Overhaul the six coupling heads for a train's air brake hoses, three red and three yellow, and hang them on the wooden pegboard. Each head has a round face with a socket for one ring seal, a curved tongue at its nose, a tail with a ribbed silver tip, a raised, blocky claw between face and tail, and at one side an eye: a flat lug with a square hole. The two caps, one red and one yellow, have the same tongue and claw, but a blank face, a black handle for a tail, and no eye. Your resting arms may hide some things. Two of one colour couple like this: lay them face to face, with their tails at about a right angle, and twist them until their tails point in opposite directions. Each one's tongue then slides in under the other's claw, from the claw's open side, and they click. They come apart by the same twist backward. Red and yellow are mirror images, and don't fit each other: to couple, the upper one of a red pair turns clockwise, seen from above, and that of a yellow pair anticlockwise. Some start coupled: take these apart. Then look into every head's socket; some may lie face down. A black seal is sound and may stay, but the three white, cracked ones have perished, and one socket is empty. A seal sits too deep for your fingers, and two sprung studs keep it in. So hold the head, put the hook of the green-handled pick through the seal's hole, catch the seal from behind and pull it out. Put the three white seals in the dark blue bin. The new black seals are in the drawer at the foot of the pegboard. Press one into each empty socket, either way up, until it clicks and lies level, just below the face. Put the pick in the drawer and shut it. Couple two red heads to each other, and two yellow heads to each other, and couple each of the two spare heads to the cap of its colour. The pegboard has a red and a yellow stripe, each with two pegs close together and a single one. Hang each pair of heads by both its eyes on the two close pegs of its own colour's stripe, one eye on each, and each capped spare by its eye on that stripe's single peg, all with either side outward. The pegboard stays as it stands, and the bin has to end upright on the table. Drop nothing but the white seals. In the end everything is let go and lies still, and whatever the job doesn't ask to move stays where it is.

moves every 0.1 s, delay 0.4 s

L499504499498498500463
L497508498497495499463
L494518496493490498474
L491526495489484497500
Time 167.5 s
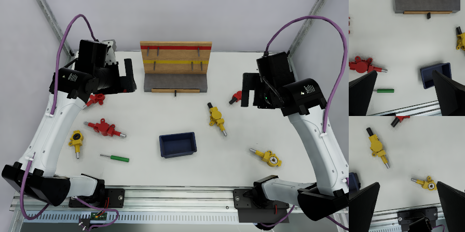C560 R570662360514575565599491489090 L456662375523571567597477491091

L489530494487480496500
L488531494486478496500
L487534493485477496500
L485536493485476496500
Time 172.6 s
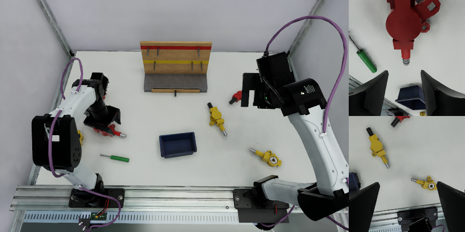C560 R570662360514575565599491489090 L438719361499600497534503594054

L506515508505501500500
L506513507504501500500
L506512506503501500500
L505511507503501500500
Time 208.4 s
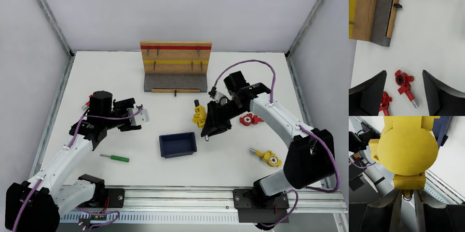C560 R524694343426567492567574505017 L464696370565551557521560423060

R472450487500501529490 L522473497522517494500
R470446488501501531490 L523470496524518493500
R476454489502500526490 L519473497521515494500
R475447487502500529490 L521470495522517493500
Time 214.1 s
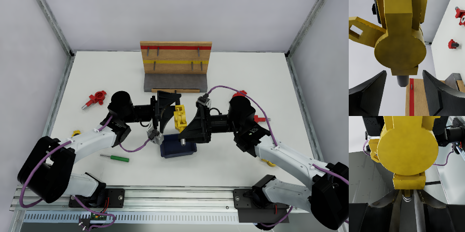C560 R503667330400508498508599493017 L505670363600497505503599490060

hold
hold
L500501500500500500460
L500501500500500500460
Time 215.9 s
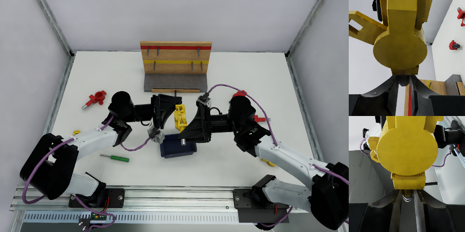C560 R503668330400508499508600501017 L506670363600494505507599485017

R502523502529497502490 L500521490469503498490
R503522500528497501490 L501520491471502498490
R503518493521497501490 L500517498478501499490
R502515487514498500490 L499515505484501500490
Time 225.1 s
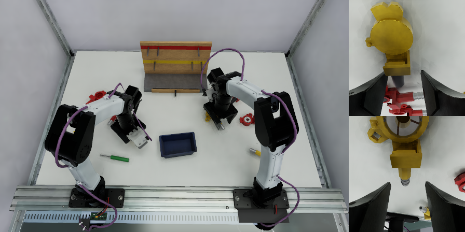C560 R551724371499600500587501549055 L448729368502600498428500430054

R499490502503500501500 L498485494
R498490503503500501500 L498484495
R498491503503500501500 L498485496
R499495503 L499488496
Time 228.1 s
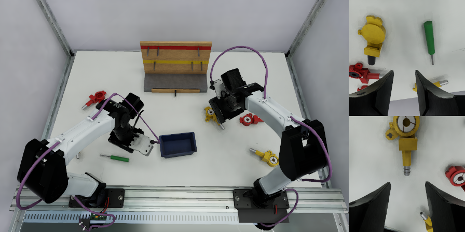C560 R550713373480591536587500549055 L449713345504600501459502409036

R493493515520500512500 L491505483499488505500
R491492518521501513500 L491506489499491505500
R490492519524501514500 L492507494499494504500
R491495518526501515500 L493506496499496504500
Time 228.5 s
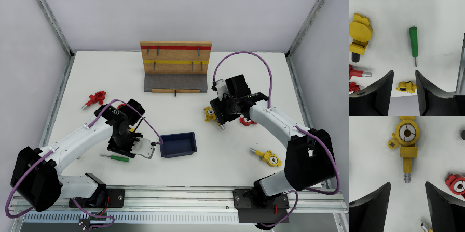C560 R549714373473583548587500549055 L449712337503600501472501404036

R491493518528501516500 L493506497499497504500
R490489522530501517500 L493506497499497504500
R489486523532500517500 L494506498499498503500
R490483521528500515500 L496504499
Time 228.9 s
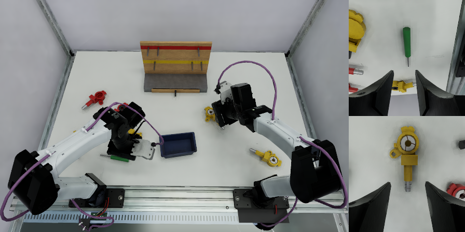C560 R548716374466572560587500549055 L448712335502600500477501403036

R491479520525500513500 L499502500
R492478519519500510500
R494483513514500508500
R497489508509500505500
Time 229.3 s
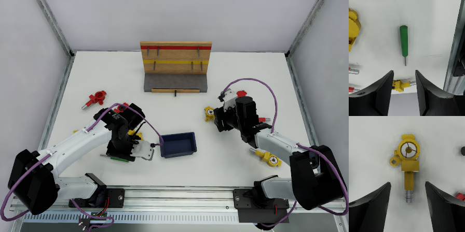C560 R547719375460557572588500548055 L447713334500600499479499402036

R499494504506500504500
R499497503504500503500
R500499501503500503500
R500499501502500502500
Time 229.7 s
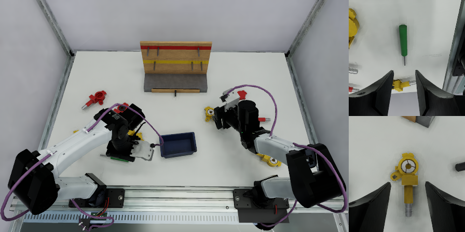C560 R545715380456542579587499548055 L446713334499600499479499402036

R500497501
R499496502
R499497501
R500499500
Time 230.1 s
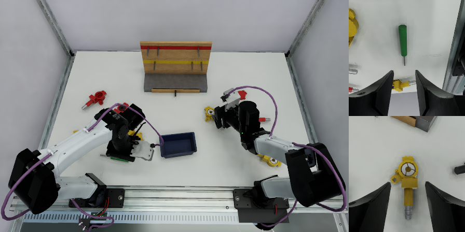C560 R545715380456540580588500548055 L446713334499600499479499402036

hold
hold
hold
hold
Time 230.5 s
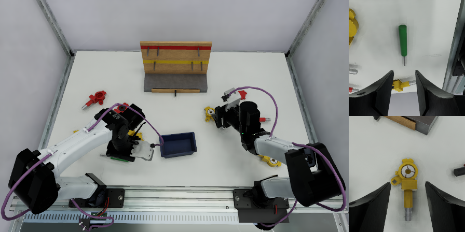C560 R545714380455538581587500548055 L446713334499600499479499402036

R501507498 L500505501
R502512497 L500510501
R503522495500501501500 L499522501500500501500
R503527494 L498532500
R502518497 L499526501
R501509502504501502500 L500524504
R499500508506500502500 L502521506503499499500
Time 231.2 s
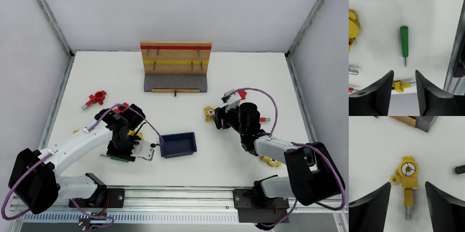C560 R545718379455540580588501548055 L447716334499600499479499402036

R499501508505500502500 L500522504
R500505505503500501500 L499521503
R499504504503500501500 L500517504
R499502504504500501500 L500514504
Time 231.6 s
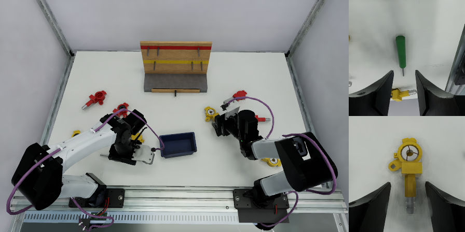C560 R546725377456541580588502548055 L446724334498600498479498402036

R499501503503500501500 L500511503
R499499503503500501500 L499510502
R499498504 L498510502
R499499503 L497511501
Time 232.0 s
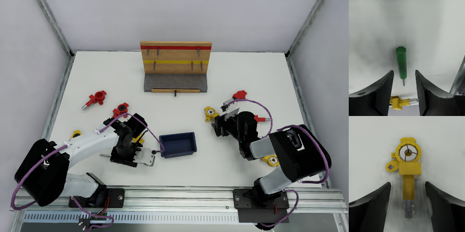C560 R546729377456540580588502548055 L446730334498600498479498402036

R499500502 L497508501
L498506501
R499498502 L498505501
R500499502 L497504500
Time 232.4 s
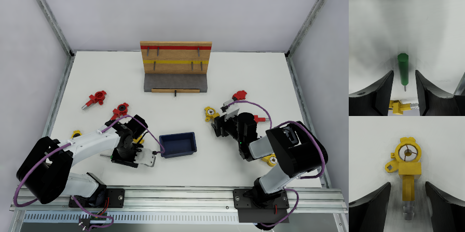C560 R546729378455539581588501548055 L447732335499600499479498402036

R500499501 L496503499
L496502499
L497502499
L496502499
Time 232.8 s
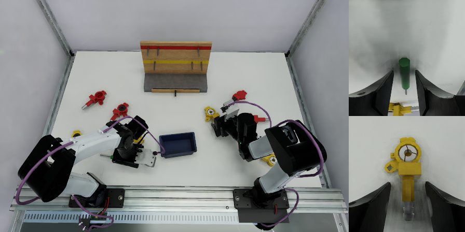C560 R546729378455538581588501548055 L447734335499600499479499402036

L496501498
L497501498
L497501498
L497501498
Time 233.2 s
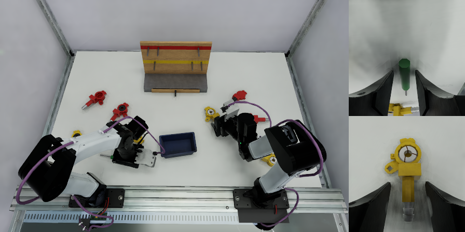C560 R546729378455538581588501548055 L447734335499600500479499402036

L497501498
L498501498
L498501498
L498501498
R500500500500500500460 L498501498499500501464
R500500500500500500460 L498501498499500501464
R500500500500500500460 L499501499500500501477
R500500500500500500484 L500501499500500500487
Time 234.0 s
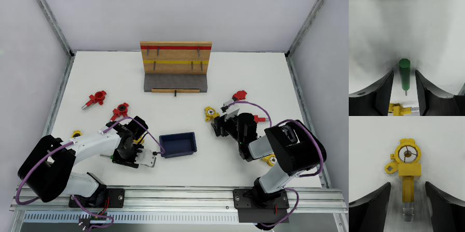C560 R546729378455538581588501548055 L447734335499600500479500402036

R500500500500500500484 L500501499500500500487
R500500500500500500485 L500501499499500500487
R500495500 L501495499
R500489500 L501489499
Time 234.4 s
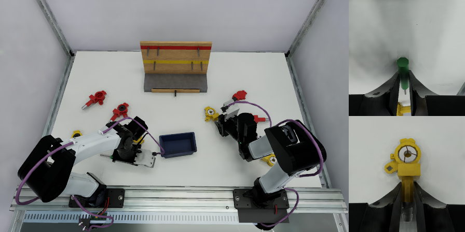C560 R546729378455538581588501548017 L446734335498600500479500402014

R498475498 L502476499500499499490
R496462497 L504464500500499497490
R487457490 L513458504502497491490
R480460485 L519458507503496486490
R477473481 L519467503501495486490
R478484477497502498490 L520472501500494485490
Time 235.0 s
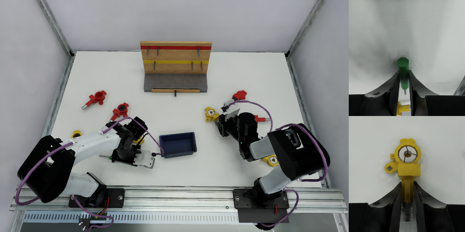C560 R547725376455538581588502548017 L445731334497600499479498402014

R480487477498505498490 L524474501500494483490
R476484475500505499490 L527472503501493480490
R485485485501506499490 L524475504502495483490
R487486485502507500490 L525474505502495483490
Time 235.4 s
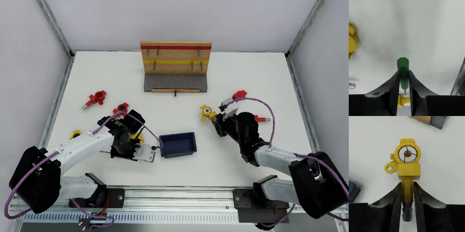C560 R539715369451536579585502552017 L449723336506600503482504402014

R486487484502508499490 L527474505502494482490
R478484477503507500490 L530471507503493479490
R483483485503506501490 L525473507503495482490
R485482488504508502490 L527471508504495481490
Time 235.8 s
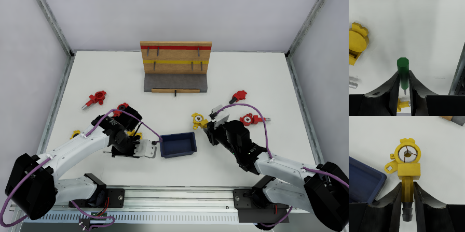C560 R531714361450538578585502553017 L453719336518598504488506401014

R484480488504509502490 L530470510504495480490
R474479479505508502490 L533467511505494477490
R480481486504507502490 L529470512505495480490
R483485488504509502490 L531468513506495479490
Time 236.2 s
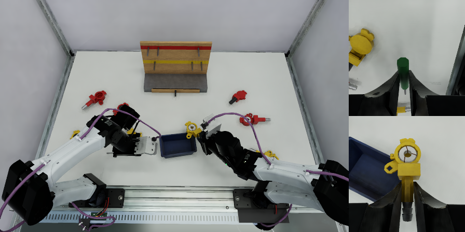C560 R524714352450540577584500554017 L456716335528596505494507400014

R484488487503510502490 L533466513506495478490
R477489480504508502490 L535463513506494476490
R476489480504507503490 L539458514507493472490
R482488487504508503490 L542454515508492469490
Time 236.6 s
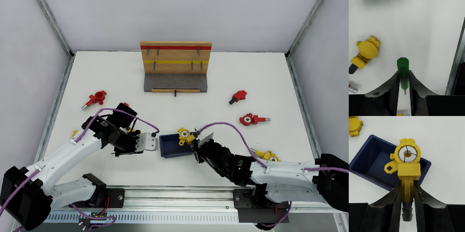C560 R517713344450539577584500555017 L460712336539592508500509400014

R491487497504509503490 L545451515508492467490
R496485503504508503490 L546451514507492466490
R500485506504507503490 L545453511506492466490
R500486505504506502490 L545454510506492466490
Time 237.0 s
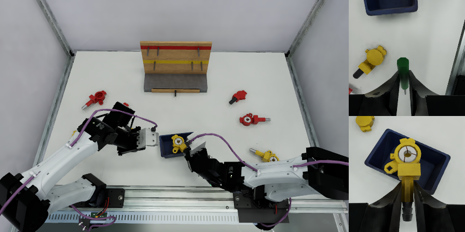C560 R509714335450539577584499555017 L467707337553584514509512401014

R499487505504505502490 L546451510507493466490
R499487504503504501490 L547447510508493465490
R498488503503503501490 L546445511508493465490
R499492502502502501490 L544443512509492465490
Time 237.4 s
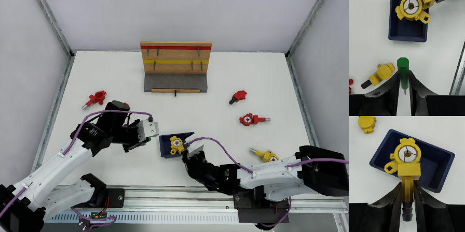C560 R508714335452538579585500552017 L475699341569568526524513404014

R501497501 L542440513510491465490
R502500501 L541438514510490464490
L539435514511490464490
L536435514511490465490
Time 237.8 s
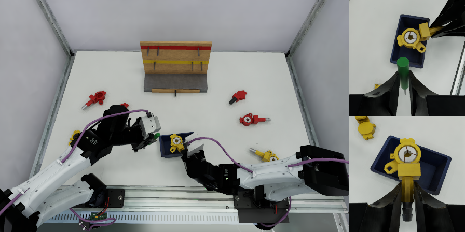C560 R508711336453535581587500550017 L484694341580551532532509406014

L528441513510492471490
L522446511509493474490
L517450509508494477490
L513460506507496481490
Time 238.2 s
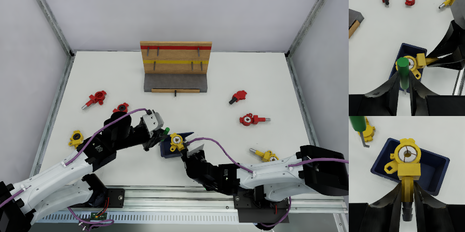C560 R508711336454535582587500549017 L495686343587527542542504410014

L510469503506498485490
L507476502506499488490
L506479500505500489490
L507480499505501490490
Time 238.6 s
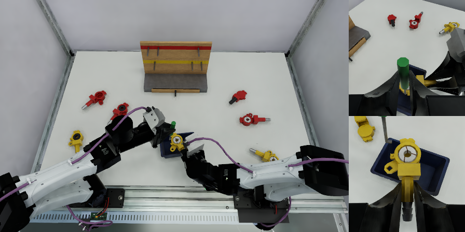C560 R508711336454535582587500549017 L500680346587514548548500412014

L507479499505501490490
R500502499 L507479499506501491490
R500502499 L507480499506502491490
R500502499 L507479499506502491490
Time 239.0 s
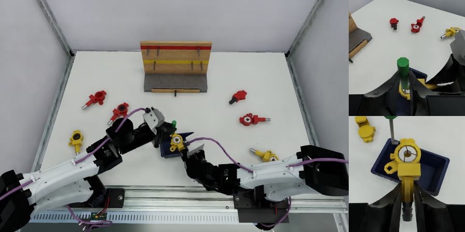C560 R508710336454534582587500549017 L500682346586512550550499413014

L507476499506502491490
L507473499506501491490
L507471499506501491490
L506472499505502491490
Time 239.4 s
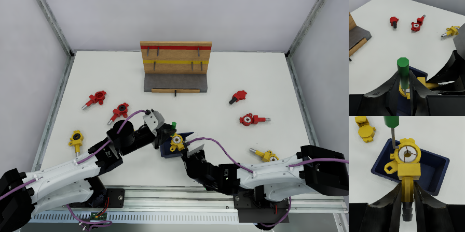C560 R508710336454534582587500549017 L500685346586512550550499414014

L506472499505502491490
L506474499505502492490
L505477500504501493490
L504482499503501495490
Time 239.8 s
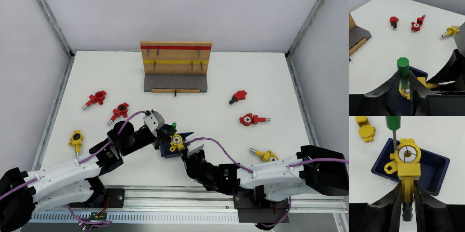C560 R508710336454535582587500549017 L500685346586511550550499413014

L503486500502501496490
L502490500
L501494500
L500498500
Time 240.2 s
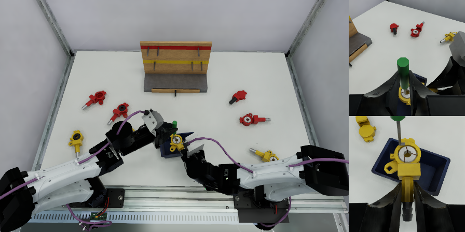C560 R507710336454535582587500549017 L501681347587505550550500413014

hold
hold
hold
L499502500
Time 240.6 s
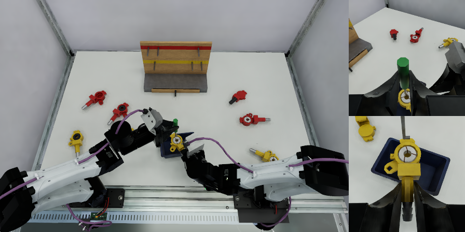C560 R508711336454535582587500549017 L502678347587501549549499413015

L499502500
L499504501
L500507501
L501512500499499502490
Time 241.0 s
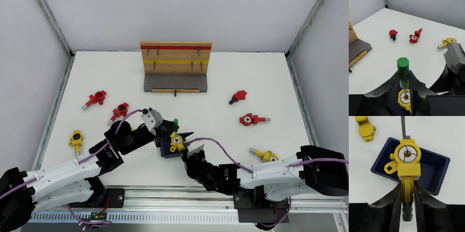C560 R508711336454535582587500549017 L502678346587501549549499413015

L502516500
L502518500
L502520500
L500523499
L499522499499499503490
L499522499499499503490
L499521500
L499521500
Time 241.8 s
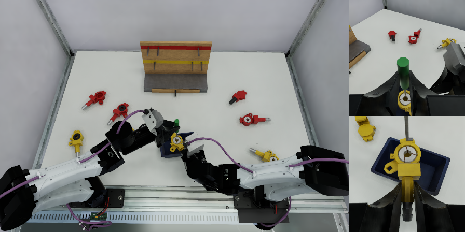C560 R508711336454535582587500549017 L503679346588500548548500412015

L498521499499499503490
L498518499
L497516499
L498516499499499503490
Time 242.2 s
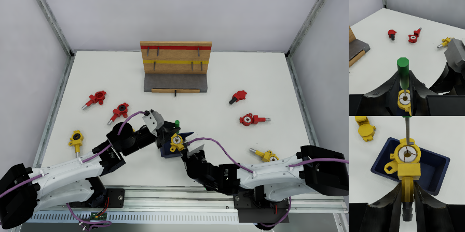C560 R508711336454535582587500549017 L503681346588501548548499412015

L498516499499499503490
L498517499499499503490
L498517499499499503490
L498515499499499503490
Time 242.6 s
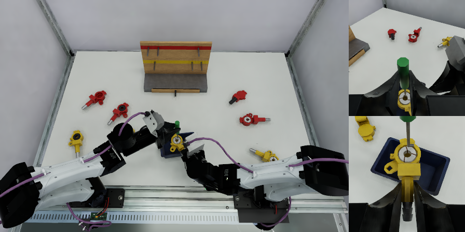C560 R508711336454535582587500549017 L503681346588500548548500412015

L498508500
hold
hold
hold
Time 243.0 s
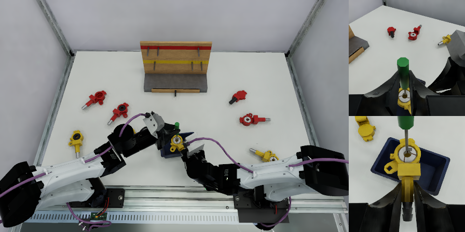C560 R508711336454535582587500549017 L503685346588503548548499412015

hold
hold
L500501500
hold
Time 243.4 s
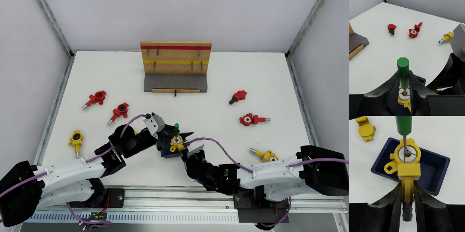C560 R508711336454535582587500549017 L503686346587503549549499413015

L499503500
L499505501
L499508501
L500509501
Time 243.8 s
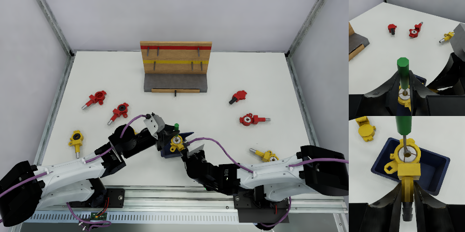C560 R508711336454535582587500549017 L502686346587503549549500413015

L500506501
L500507502
L500507501
L500508501
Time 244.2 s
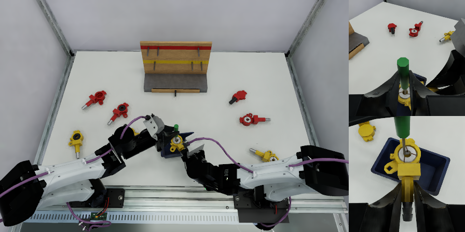C560 R508711336454535582587500549017 L502687346587503549549500413015

L500507501
L500505501
L500504501
L500502501
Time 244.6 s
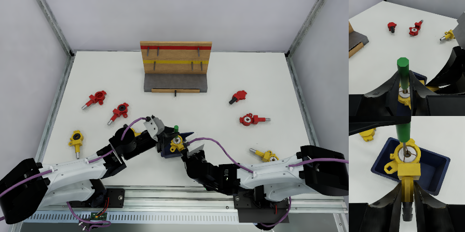C560 R508711336454535581587500549017 L502690346587503549549500413015

hold
hold
L500501502
L500501502
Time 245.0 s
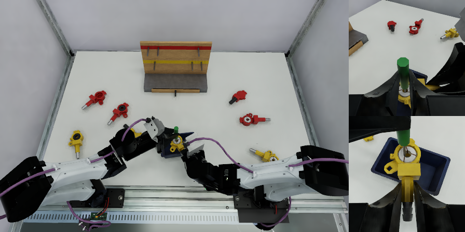C560 R508711336454535581587500549017 L502691346587503549549500413015

L500501501
hold
hold
hold
L500501501
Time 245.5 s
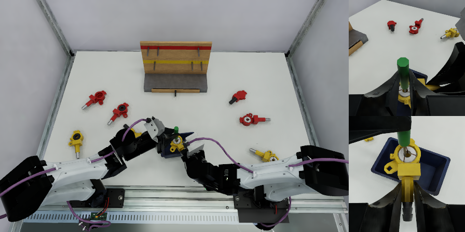C560 R508711336454535581587500549017 L502691346587503549549500413015

L501502501
L502503502
L503503503
L504502503
L505502504
L505502504
L505501503
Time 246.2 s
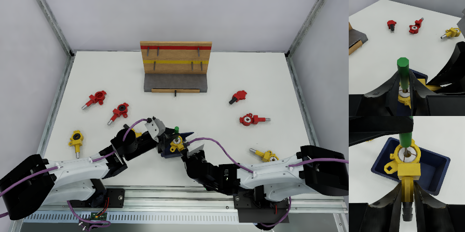C560 R508711336454535581587500549017 L503692346587503549549500413015

R499498500 L504500503
R498497500 L503499503
R498497500 L503497503
R498497500 L502496503
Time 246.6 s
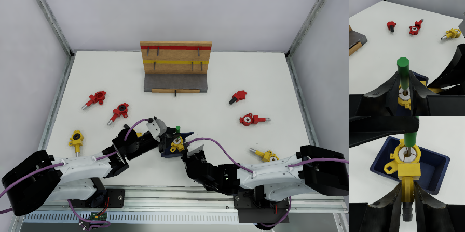C560 R508712336454536581587499549017 L504692347588502548548500412015

R498497500 L502492503
R498497500 L502488503
R498497500 L501485502
R498497500 L500482501501500499490
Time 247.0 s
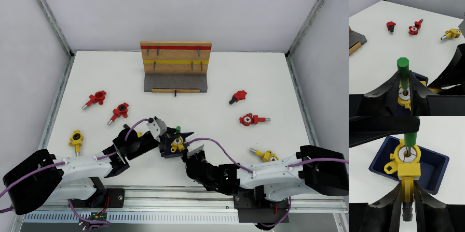C560 R508712336454536582587499549017 L504692347588502548548500412015

L500481501502500497490
L500481501502500496490
L500480501502500496490
L499478501502500496490
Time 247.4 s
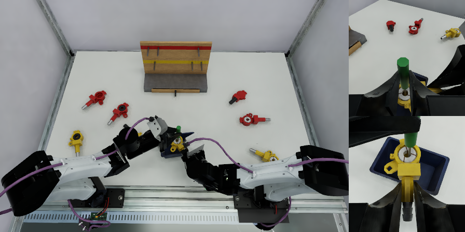C560 R508711336454535582587500549017 L504691347588503548548500412015

L499475501503500495490
R501501499 L499472501504500494490
R502502499 L498467500505500492490
R502503499 L497462499506500490490
